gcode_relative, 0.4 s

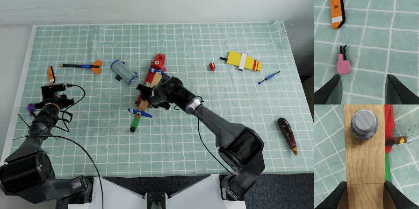R 327 33 143, 22 37 -90, -44 -79 -43, 30. L 366 417 87, 67 20 -72, 17 -98 -12, 38. Camera 6 0 928, 36 -1 -93, -2 -100 0

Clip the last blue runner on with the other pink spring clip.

T1 G91 G1 X0.0 Y0.0 Z0.0 A0.0 B0.0 C0.0 S17.1
T2 G91 G1 X-0.4 Y22.2 Z-21.1 A-3.0 B-0.1 C3.0 S36.4
